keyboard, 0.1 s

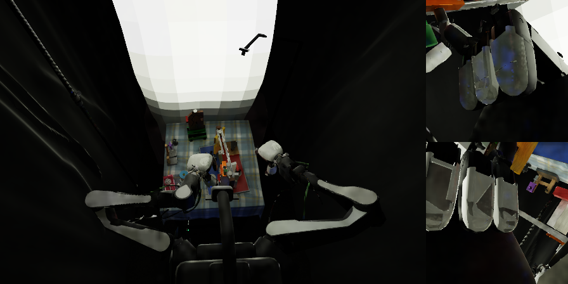R 252 1037 517, -46 89 -7, 37 12 -92, 84, tips 37 131 72, 41 20 87, 26 79 3, 39 82 -12, 57 74 -22. L 18 923 401, 71 70 2, -3 -1 100, 38, tips 22 -104 81, 24 -45 86, 19 -76 14, 35 -76 4, 52 -75 -7. Camera 1162, 1 85 52, 100 -1 0

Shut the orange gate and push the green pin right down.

R> z4 L> d6 f1 w4 z6
